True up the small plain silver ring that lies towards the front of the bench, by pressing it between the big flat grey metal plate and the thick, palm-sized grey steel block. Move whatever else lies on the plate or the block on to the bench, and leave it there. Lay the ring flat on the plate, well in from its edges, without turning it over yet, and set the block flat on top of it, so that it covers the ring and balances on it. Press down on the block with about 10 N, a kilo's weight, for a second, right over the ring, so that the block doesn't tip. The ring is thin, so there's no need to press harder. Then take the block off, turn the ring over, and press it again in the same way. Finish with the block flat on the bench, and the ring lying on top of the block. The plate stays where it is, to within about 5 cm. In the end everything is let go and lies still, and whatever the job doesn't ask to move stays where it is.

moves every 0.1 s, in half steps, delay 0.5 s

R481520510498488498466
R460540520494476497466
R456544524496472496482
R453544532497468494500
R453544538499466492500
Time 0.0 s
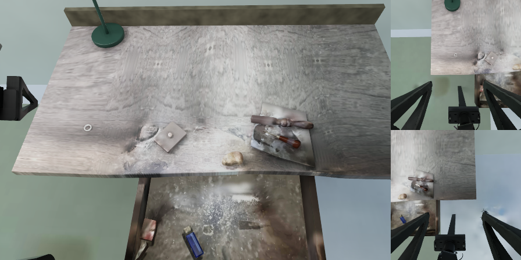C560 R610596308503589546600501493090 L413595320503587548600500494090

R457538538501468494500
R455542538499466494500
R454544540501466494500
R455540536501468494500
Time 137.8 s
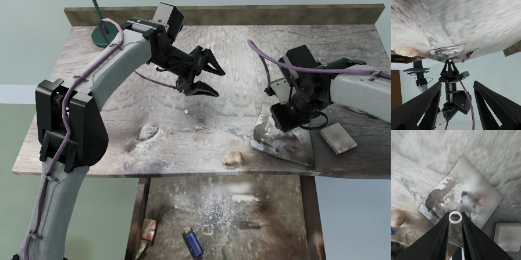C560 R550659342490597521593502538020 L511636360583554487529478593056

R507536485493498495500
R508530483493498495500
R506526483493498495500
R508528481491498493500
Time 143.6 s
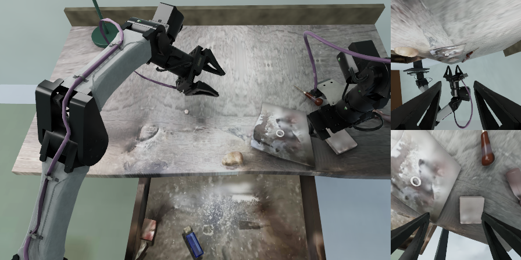C560 R579654337494599516592499539088 L511636360583554487529478593056

R505504512511496505500
R501510510509498505500
R499508510508498503500
R499510510506500503500
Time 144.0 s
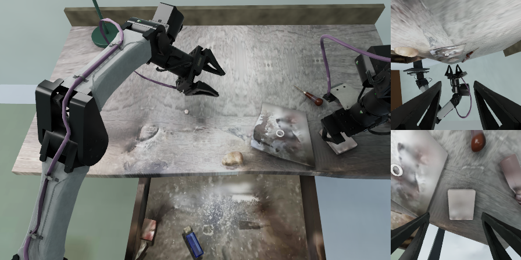C560 R586657335494599514592500540088 L511636360583554487529478593056

R501512506504500504500
R503516506
R502520504
R500516504
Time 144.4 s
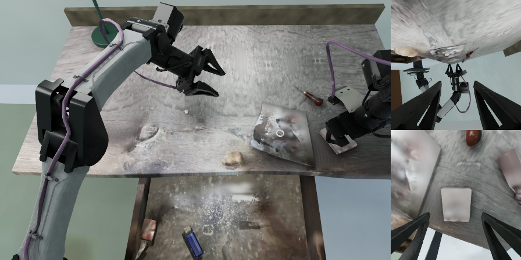C560 R589659335494599516591499541088 L511636360583554487529478593056

R498510504
R499502506
R498502504
hold
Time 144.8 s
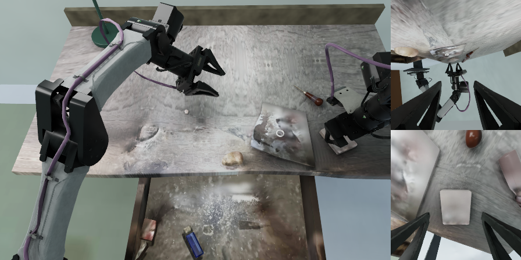C560 R589661336494598517591499541088 L511636360583554487529478593056

hold
R498510502
R498518504
R496522504
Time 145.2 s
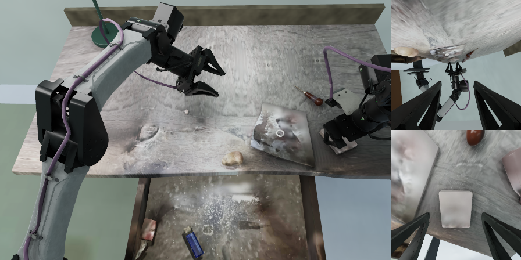C560 R589662336494598517591499541088 L511636360583554487529478593056

R496522504
R496514504
R498512504
R498514504
R498516502
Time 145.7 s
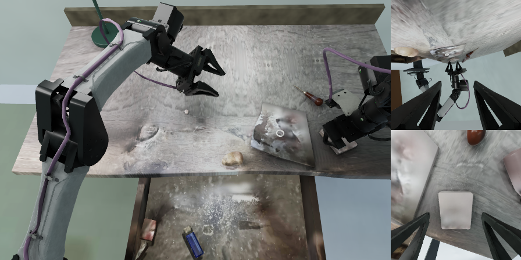C560 R589664336493598517591499541088 L511636360583554487529478593056

R498512502
R498506504
R498502504
hold
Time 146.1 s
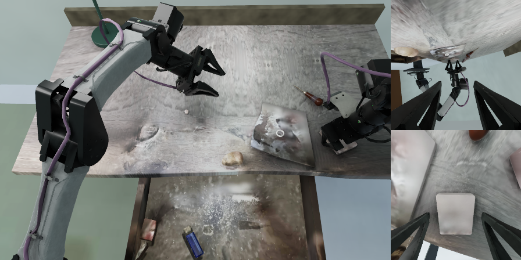C560 R589666336493598517591499541088 L511636360583554488529478593056

hold
hold
R500500502502500504460
R500500500502500504460
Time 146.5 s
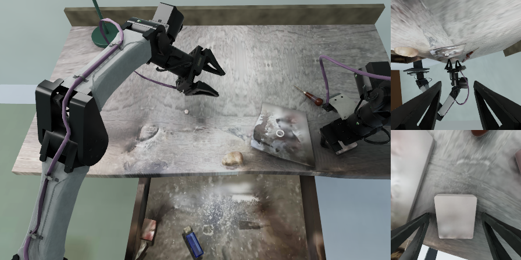C560 R589668336493598517591499541088 L511636360583554488529478593056

R498500500500500502460
R498500498500498502460
R498500498500500502460
R498500498500500502460
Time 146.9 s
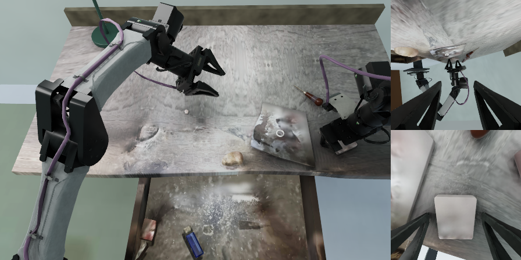C560 R589668336493598518591499541080 L511636360583554488529478593056

R495474514508498503490
R495446531518498504490
R494408525518498504490
R496372520520498504490
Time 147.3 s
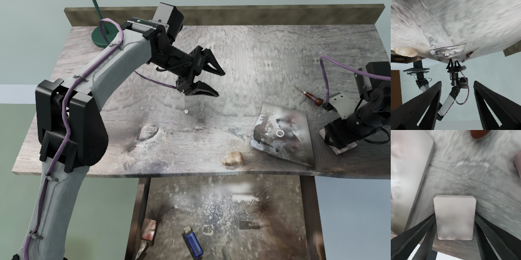C560 R589668337493598518591499541060 L511636360583554488529478593056

R462350522520500504490
R463362532524500504490
R437368536524502504490
R421406531518504504490
R410426528514508505490
R409438537514510505490
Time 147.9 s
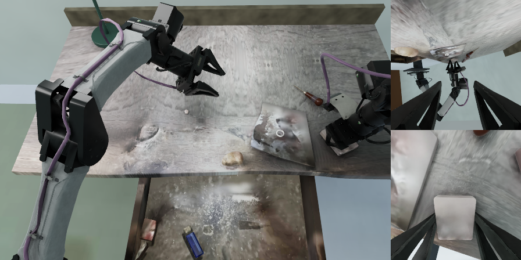C560 R588664335492598516591500542060 L511636360583554488529478593056

R435448538514512503490
R440456542514512503490
R435460540514514501490
R422460543514512501490
